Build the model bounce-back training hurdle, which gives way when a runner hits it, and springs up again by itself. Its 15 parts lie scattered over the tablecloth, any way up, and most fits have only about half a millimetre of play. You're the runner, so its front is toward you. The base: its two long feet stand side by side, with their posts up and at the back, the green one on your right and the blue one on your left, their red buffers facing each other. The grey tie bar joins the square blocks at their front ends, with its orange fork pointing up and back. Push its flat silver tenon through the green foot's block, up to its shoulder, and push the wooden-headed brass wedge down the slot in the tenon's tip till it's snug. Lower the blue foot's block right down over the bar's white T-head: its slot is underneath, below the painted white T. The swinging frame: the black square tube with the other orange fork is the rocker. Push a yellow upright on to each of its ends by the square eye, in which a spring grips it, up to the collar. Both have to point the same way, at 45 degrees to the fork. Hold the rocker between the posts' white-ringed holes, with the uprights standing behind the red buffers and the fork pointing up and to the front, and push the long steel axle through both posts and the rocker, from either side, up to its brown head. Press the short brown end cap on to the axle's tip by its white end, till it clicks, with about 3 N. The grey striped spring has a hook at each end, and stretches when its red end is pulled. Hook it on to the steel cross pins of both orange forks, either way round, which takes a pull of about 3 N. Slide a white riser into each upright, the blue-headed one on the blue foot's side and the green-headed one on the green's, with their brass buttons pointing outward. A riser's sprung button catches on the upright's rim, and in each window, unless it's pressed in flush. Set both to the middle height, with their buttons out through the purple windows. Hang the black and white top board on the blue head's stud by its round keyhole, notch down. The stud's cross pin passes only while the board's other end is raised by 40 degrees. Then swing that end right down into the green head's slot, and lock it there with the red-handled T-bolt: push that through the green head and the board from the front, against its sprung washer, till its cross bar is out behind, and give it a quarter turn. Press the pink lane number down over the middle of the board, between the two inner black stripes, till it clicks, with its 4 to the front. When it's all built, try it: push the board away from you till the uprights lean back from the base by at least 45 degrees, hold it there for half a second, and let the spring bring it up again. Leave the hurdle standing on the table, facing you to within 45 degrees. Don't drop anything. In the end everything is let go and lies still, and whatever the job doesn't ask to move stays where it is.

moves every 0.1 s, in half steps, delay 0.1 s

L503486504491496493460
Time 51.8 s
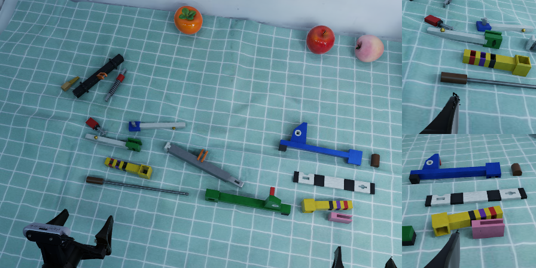C566 R584725283514537592598509481099 L441725304527537589596479480100

L505472507479490485460
L505462517462480476460
L504458528449472470468
L504466540442464469481
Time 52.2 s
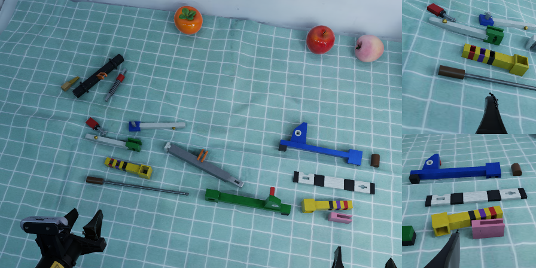C566 R584725283514537592598509481099 L441721305525548584595469490046

L506474548440460467494
L505486558440454469500
L505496566441452475500
L506508572442452477500
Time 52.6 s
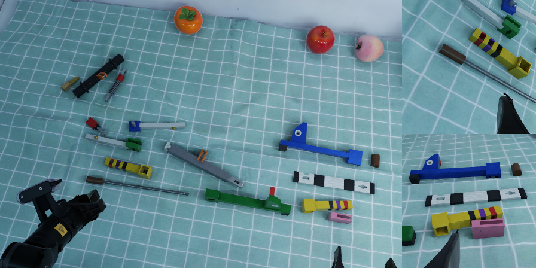C566 R584725283514537592598509481099 L441717314518570569586455524034

L504518576442450479500
L503534581442448481500
L501546581443444483500
L501564579443442485500
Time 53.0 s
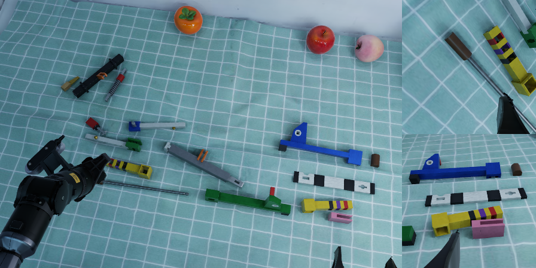C566 R584725283514537592598509481099 L442721327510588546571462559034

L498574577443442487500
L497582569448444490500
L496588561448446494500
L495576543459454497500
